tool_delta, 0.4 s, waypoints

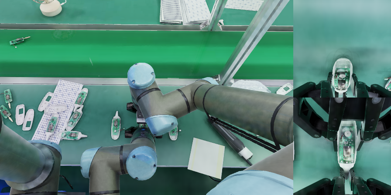R -10 750 306, 0 100 6, -100 1 -1, 12. L -10 752 244, 0 82 57, -100 0 1, 35. Camera 770, 0 89 45, 100 0 0

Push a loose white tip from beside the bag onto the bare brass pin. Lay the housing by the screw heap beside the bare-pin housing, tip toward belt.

R500500499500500500519 L500500499500500500517
